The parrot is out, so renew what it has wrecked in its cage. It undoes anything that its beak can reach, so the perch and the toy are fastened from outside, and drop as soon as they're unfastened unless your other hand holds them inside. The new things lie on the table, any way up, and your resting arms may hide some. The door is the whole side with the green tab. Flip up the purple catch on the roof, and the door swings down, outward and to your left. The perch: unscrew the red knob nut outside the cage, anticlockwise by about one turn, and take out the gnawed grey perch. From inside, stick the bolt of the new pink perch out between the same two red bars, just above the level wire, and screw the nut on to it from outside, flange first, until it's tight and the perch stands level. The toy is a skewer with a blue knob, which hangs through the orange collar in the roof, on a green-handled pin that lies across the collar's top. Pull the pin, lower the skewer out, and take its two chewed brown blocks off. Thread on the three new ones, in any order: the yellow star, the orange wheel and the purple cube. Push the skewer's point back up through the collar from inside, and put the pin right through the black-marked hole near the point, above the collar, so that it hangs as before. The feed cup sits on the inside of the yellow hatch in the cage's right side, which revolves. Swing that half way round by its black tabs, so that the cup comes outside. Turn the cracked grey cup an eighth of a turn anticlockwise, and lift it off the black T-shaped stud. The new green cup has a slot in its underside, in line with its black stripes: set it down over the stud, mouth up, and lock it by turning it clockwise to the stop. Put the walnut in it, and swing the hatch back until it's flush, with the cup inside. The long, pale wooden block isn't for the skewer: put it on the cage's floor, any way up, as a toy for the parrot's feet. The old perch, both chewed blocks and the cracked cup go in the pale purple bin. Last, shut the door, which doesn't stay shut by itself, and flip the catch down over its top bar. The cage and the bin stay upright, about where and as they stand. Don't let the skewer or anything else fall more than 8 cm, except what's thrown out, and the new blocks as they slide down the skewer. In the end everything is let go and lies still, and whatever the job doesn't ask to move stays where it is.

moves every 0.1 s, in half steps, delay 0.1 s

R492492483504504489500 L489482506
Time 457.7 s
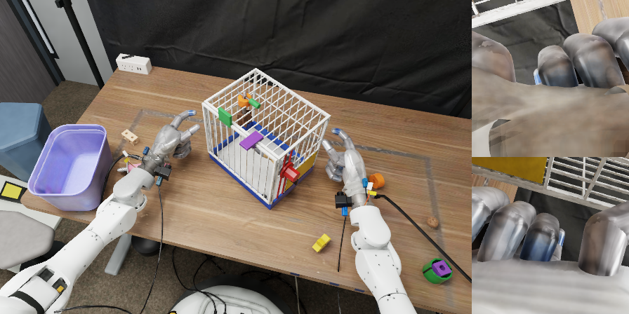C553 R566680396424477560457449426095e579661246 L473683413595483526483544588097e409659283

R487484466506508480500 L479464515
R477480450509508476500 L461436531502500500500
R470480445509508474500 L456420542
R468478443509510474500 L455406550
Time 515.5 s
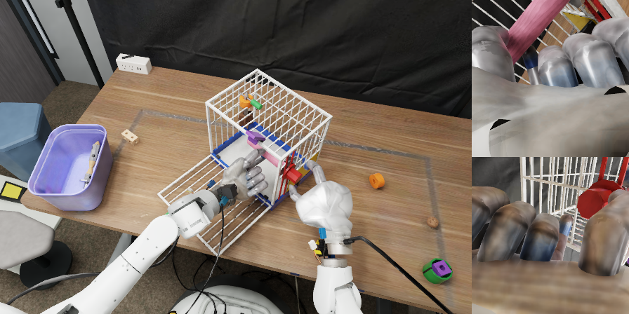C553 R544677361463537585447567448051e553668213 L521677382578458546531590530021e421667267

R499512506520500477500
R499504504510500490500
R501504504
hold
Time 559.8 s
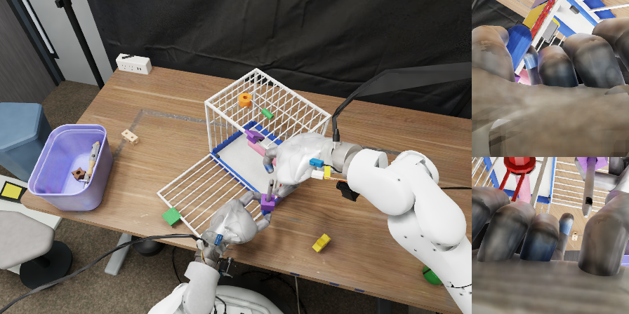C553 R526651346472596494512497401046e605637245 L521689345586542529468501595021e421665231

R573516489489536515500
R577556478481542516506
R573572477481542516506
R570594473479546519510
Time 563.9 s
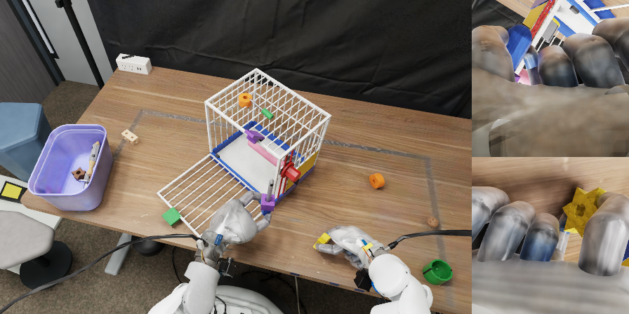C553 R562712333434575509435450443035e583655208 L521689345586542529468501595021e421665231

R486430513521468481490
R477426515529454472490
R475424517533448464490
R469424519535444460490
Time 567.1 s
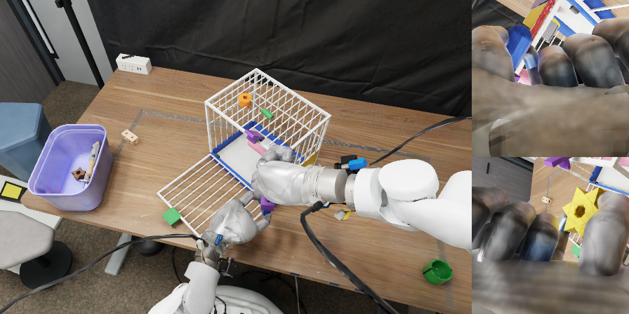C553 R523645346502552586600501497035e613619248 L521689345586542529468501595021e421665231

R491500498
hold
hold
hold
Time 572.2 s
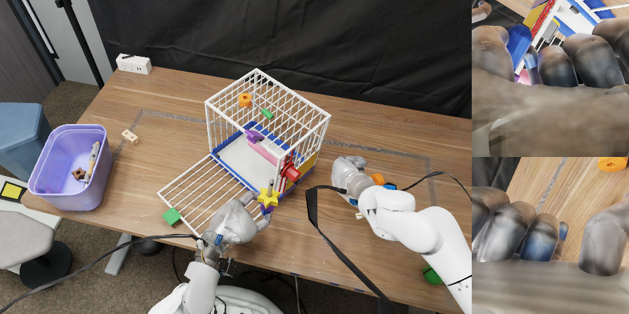C553 R592698373574553541551494414076e604639244 L521689345586542529468501595021e421665231

R575588537510532500500
R559564529506522501500
R541542522504512501500
R523518512504506499500
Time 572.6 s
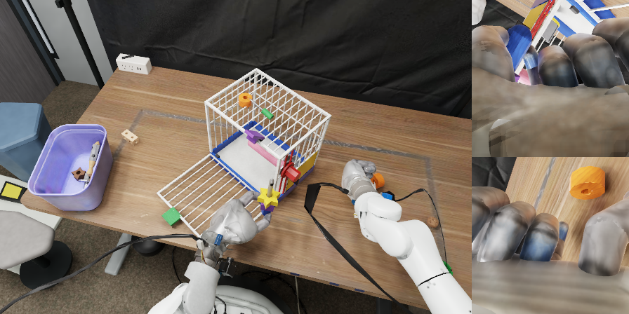C553 R604711379580550532537500407076e598646247 L521689345586542529468501595021e421665231

R507508503
hold
hold
hold
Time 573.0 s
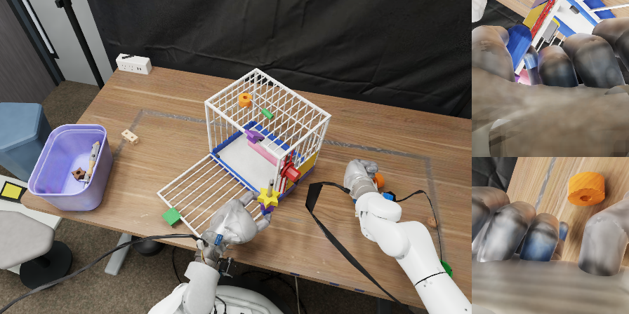C553 R605712379581550531536500407076e596647249 L521689345586542529468501595021e421665231

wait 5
R511504514500504500494
R524508526500508500494
R530510526500508500491
R532512524500506500494
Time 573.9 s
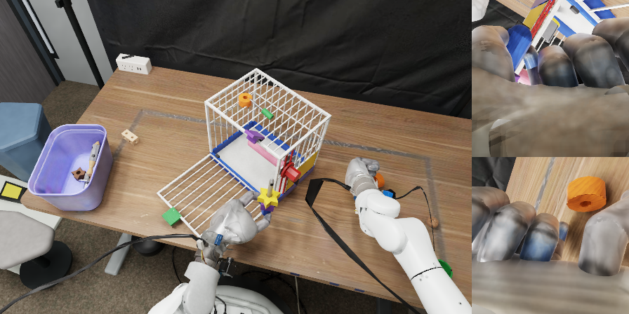C553 R609713383582550528532500405068e595648252 L521689345586542529468501595021e421665231

R528512517
R525512511
R516506507500500500460
R505502503500500500460
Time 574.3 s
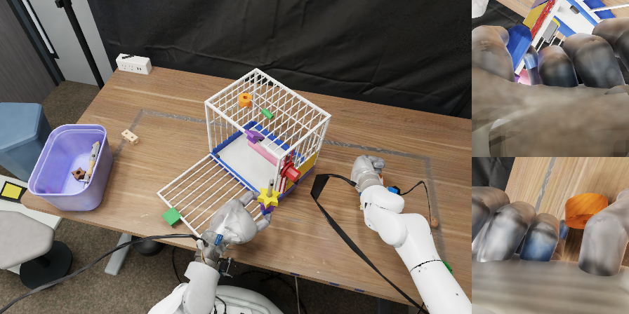C553 R614715385583550527531500405041e594648255 L521689345586542529468501595021e421665231

R496500503500500502482
R496500501500500502482
R498500500500500500482
hold
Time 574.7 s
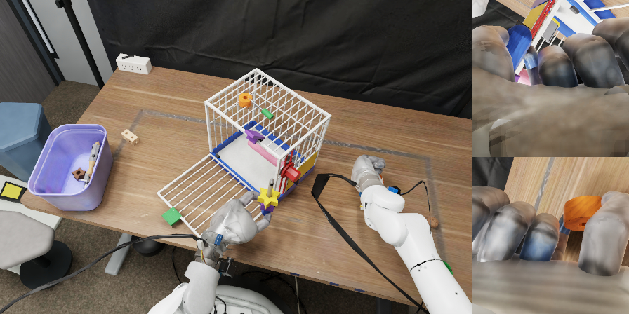C553 R613715385582550527531500405041e594647255 L521689345586542529468501595021e421665231

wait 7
R500478500
R500456500
R485430495500498510490
R467418487498498521490
R440404476498498531490
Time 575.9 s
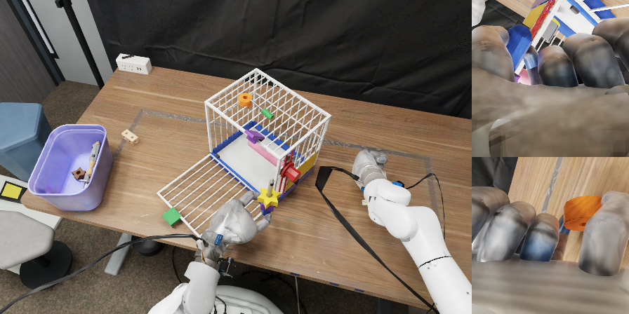C553 R609705384578557526531501405041e597645253 L521689345586542529468501595021e421665231

R419402466496496540490
R410404461495496544490
R414406461495498546490
R410412460493498546490
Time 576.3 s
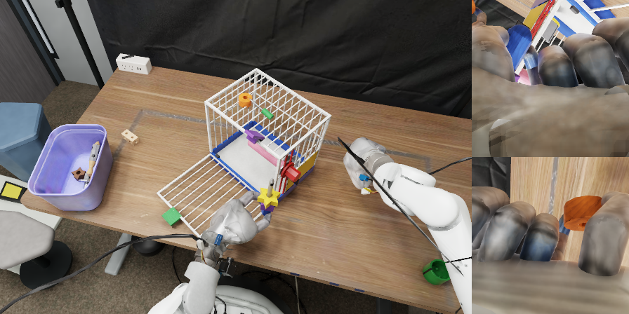C553 R589687375553581524532506406041e600642250 L521689345586542529468501595021e421665231

R409418458491498545490
R410422460491498545490
R410424460489498545490
R419432464488500541490
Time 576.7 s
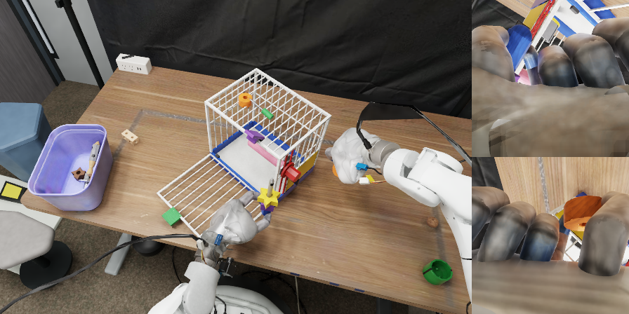C553 R568671366521596517532509406041e600642250 L521689345586542529468501595021e421665231

R426438468489500535490
R433448473488498531490
R435452475488498529490
R444458477489500527490
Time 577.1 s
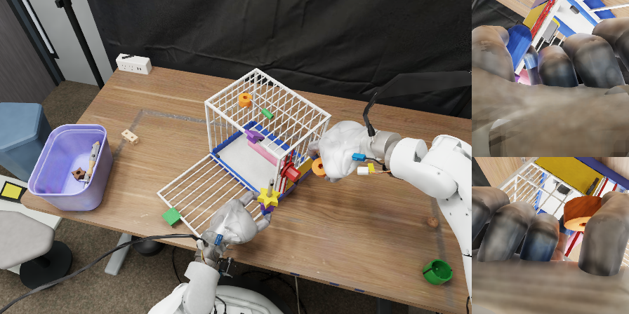C553 R553660359496600507531508405041e600643251 L521689345586542529468501595021e421665231

R446464478491498524490
R448468478489498525490e510488498
R449468480489500525490e516484497
R448470478486500523490
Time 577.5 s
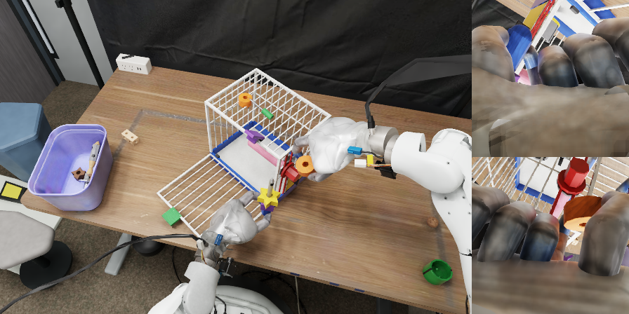C553 R541652354478597499530506405041e599643252 L521689345586542529468501595021e421665231

R441470473485498526490
R439472474485498526490
R439476474485498528490e504496497
R446492476484498524490e508494490
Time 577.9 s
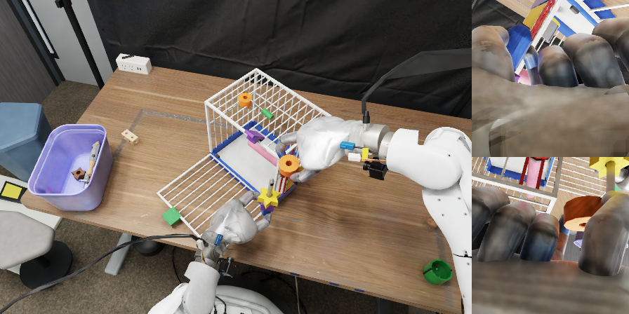C553 R529645349459590489531502405041e599643252 L521689345586542529468501595021e421665231

R459512480485498517490
R475512487492498510490
R491506496
hold
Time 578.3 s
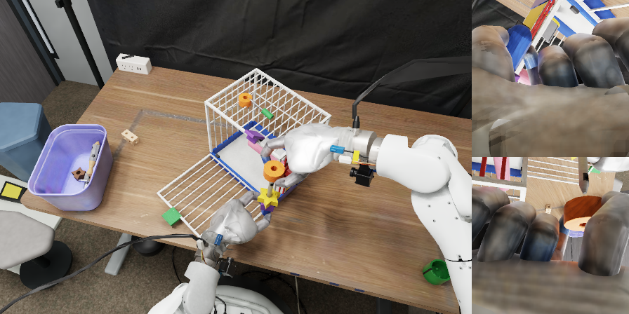C553 R524647346452586483532499405041e599644251 L521689345586542529468501595021e421665231

hold
R498512498
R499524496
R499528496
R500524500
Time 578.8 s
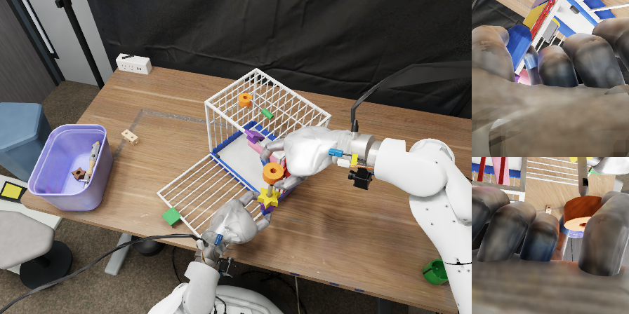C553 R523650346452586483532499405041e599644250 L521689345586542529468501595021e421665231

R500522500
R500522498
R500528498
R500534500
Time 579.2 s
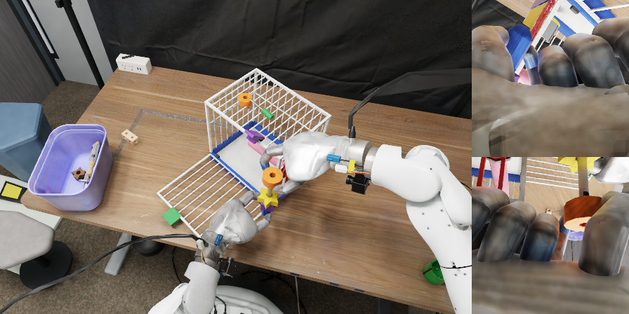C553 R523654346452586483532499405041e598646248 L521689345586542529468501595021e421665231

R500534498
R500532498
R500520498
R500510498
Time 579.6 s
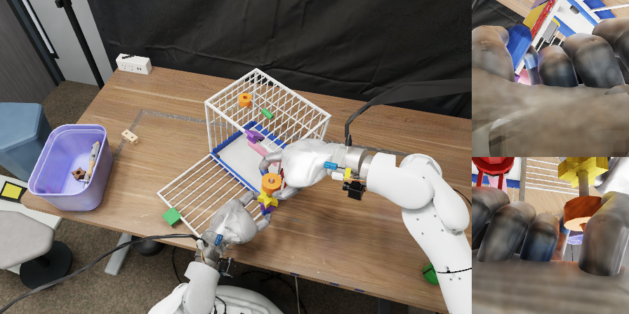C553 R523660346452586483532499405041e597647247 L521689345586542529468501595021e421665231

hold
hold
hold
R500502500502500500520
R500500500502500500520
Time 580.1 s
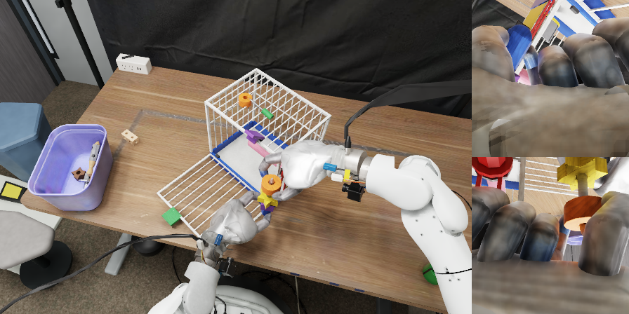C553 R523660346452586483532499405042e597647247 L521689345586542529468501595021e421665231

R500500500500500500515
hold
hold
hold
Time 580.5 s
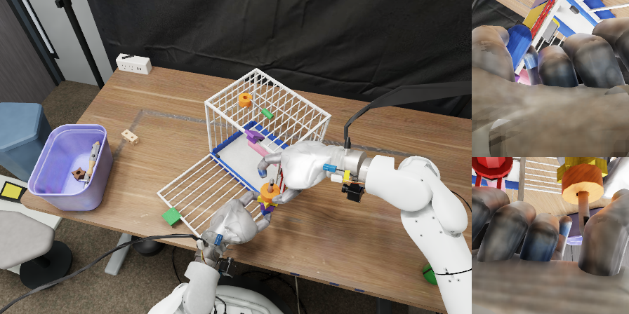C553 R523660346452586483532499405056e597647247 L521689345586542529468501595021e421665231

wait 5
R511480504
R522460508
R532448526502510500500
R535448540500518500500
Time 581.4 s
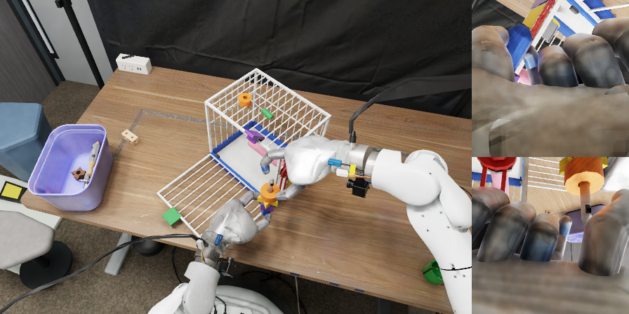C553 R526654348451586484529499404056e598645248 L521689345586542529468501595021e421665231

R524460556500528500500 L485504515502496500490
R517474570500538500500 L470506533502492500490
R505482574498542502491 L441512561500486500490
R501486575498542502491 L425514581502482500490
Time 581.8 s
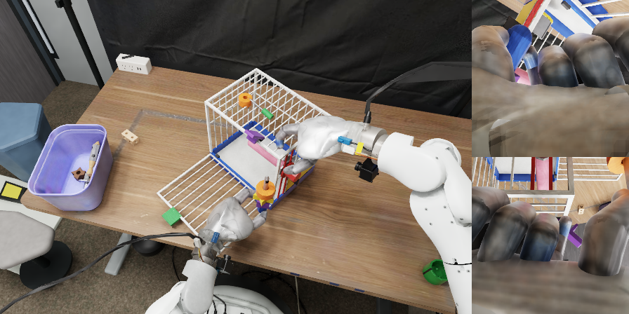C553 R532649362449586496503498400054e597645252 L516691350585541533463502593021e421665233

R499488582499546504489 L415514591502480500490
R498488586499550506493 L417514591502482500490
R494492587499552506489 L422512586502482500490
R490492588499552506492 L427512581502484502490
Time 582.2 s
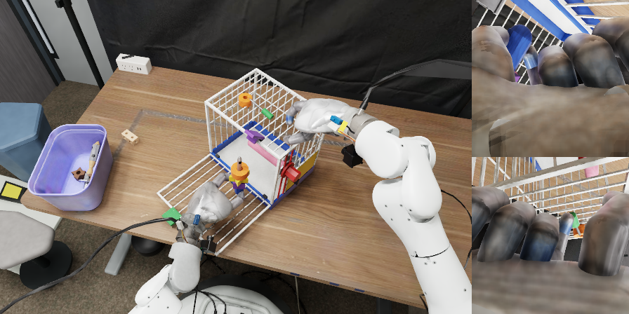C553 R536647381450585516465497406036e589648262 L500694367580541544452501588021e422667238

R482496581499552506495 L437510572502486500490
R477502578499554506500 L443506569502486500490
R469508556497540505500 L453506567502488500490
R465512536496528503500 L461504567502488500490
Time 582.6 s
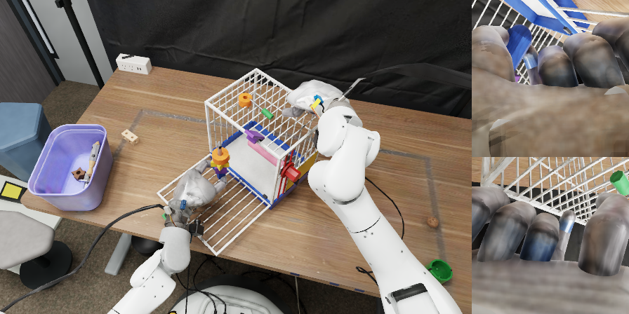C553 R534646396455583535433495426031e577648276 L489697380576540551444501583021e424668245

R481510518498516500500 L502502567502492500490
R487508505e468512505 L539498568
R500504500e474518493 L564492572e543504581
R500508498 L569490578e547498588
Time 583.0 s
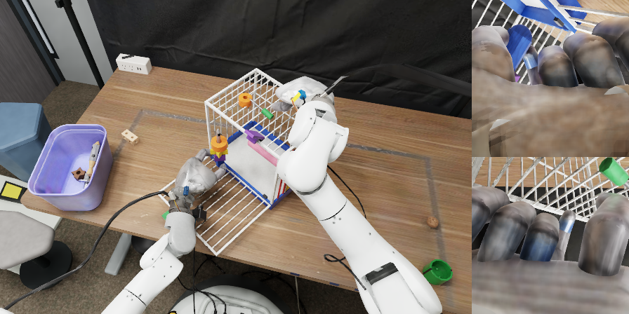C553 R531646399458583537428495430031e570647282 L493698393574540553441501581021e430669257

R504508499 L572490579
R502504500 L572490579
L558488563
Re482514493 L545484548
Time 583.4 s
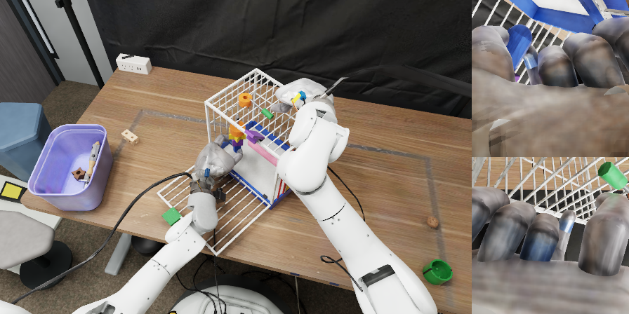C553 R532646399458583537428494431031e569648282 L505698406574540553441500581021e438668271

Re482514493 L524490526
R498508498 L510494510
L502498502
hold
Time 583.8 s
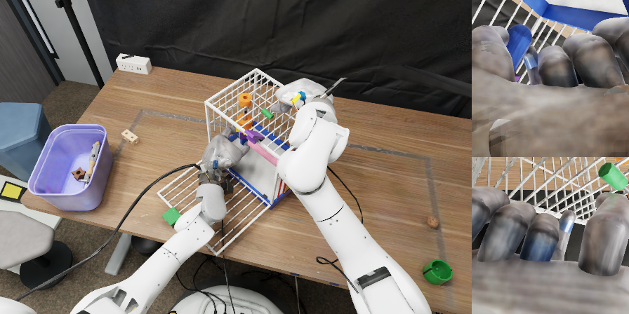C553 R531647399458583537428494431031e567649281 L508697409574540554442500581021e442666276

hold
hold
hold
hold
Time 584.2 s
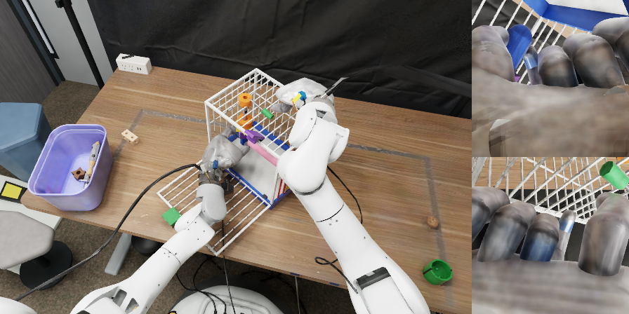C553 R532647399458583537428494431031e567650281 L508697409574540554441500581021e442666276

hold
L500492502
L499484504
L501482504
L498484502
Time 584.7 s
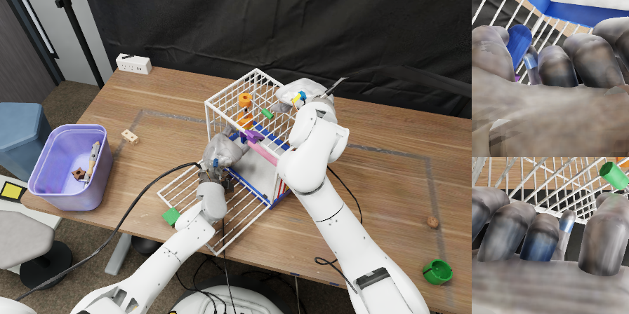C553 R532647399458583537428494431031e567650281 L509694410575540554442500581021e442666275

L498486500
L498486498
L496492499
L496500501
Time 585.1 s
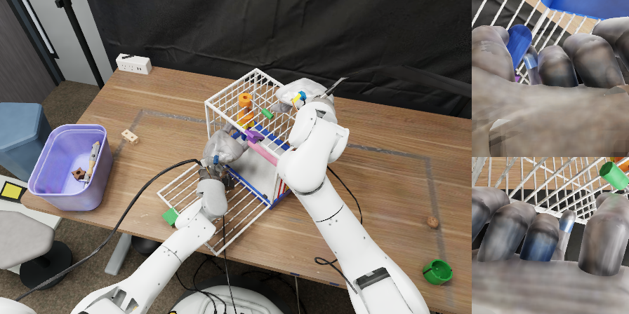C553 R532647399458583537428494431031e567650281 L509692410575539554441500581021e441667275

L496502501
L496502501
L496500501
L496500501
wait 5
L500488500
L500474500
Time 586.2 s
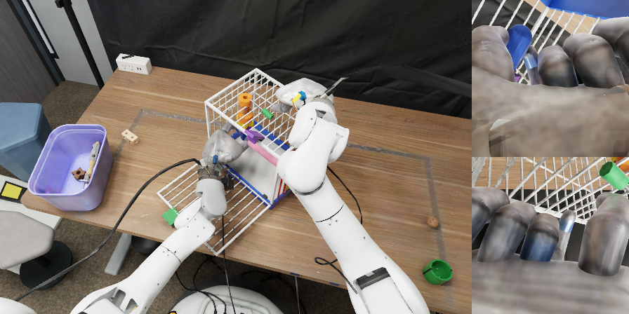C553 R532647399458583537428494431031e567650281 L508692410574540553442500581021e441667275

L500464500
L500462500
L500472500
L500480500
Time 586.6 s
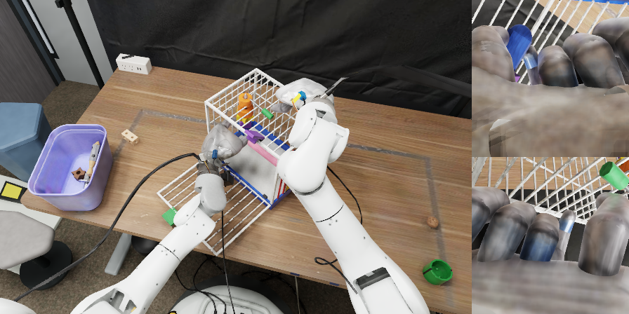C553 R532647399458583537428494431031e567650281 L508685410574540554442500581021e441667274

L500492500
hold
hold
hold
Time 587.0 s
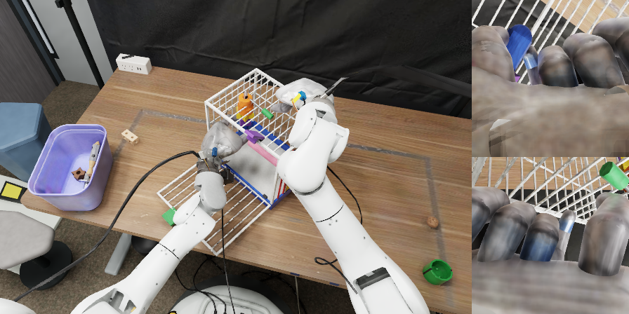C553 R532647399458583537428494431031e566650280 L508684410574540554441500581021e441667274

R484506491
R470514482503500504500 L500502500
R459520480
R466522485503500504500e463528477
R477518497e459524482
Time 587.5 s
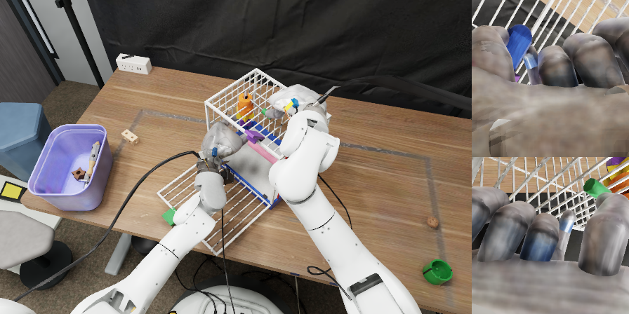C553 R526649396457581539428495431031e563653278 L508684410574540554441500581021e441667274

R484524503
R494520509
R492518510
R495512505500500500470
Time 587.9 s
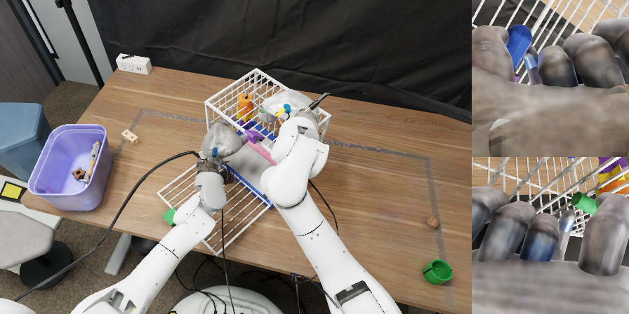C553 R523653397456581539428494431031e558656276 L508684410574540554442500581021e441667274

R498506500500500500470e487506495
R500500500500500500490e489504496
R500502500498500500490
R502500502500500500490
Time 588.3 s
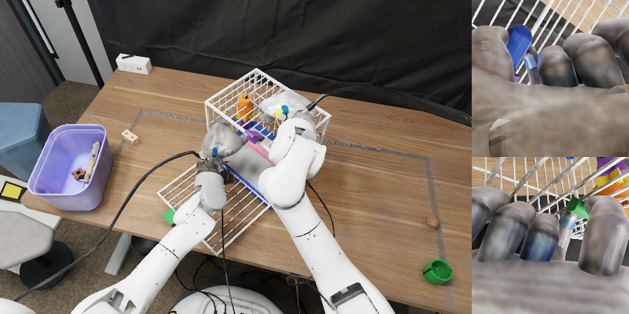C553 R523654397456581539428494431011e557656276 L508684410574540554442500581021e441667274

hold
hold
hold
hold
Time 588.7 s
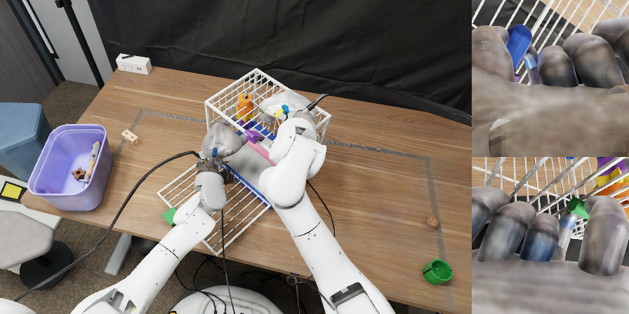C553 R523654398456581539428494431011e557656276 L508684410574540554442500581021e441667274

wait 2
R500498498499502494490
R500496498498502488490
R492492500497500486490
R492492502497502486490
R492492500497502486490e483490516
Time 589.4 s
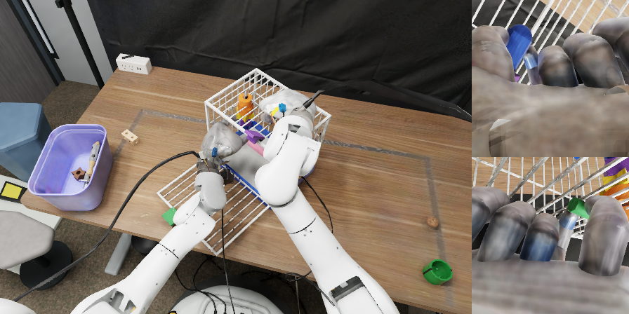C553 R524653397465585538426500433011e556654279 L508684410574540554442500581021e441667274

R492492500495500487490e478494513
R492494500495500487490
R496494501497502486490
R492494500497500486490
